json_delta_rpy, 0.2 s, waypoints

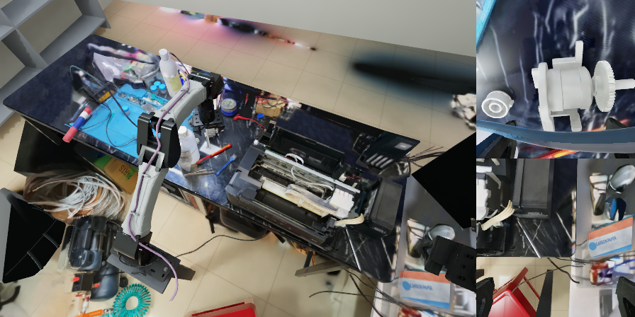R 274 -356 287, 43 0 -90, 1 -100 1, 90. L 486 340 46, -2 0 -100, 58 -82 -1, 65. Camera 48 8 783, 45 21 -87, 43 -90 0

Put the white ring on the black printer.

{"left": {"position": {"x": -9.7, "y": 0.4, "z": 35.3}, "rotation": {"roll": 2.7, "pitch": -5.2, "yaw": -11.9}}}
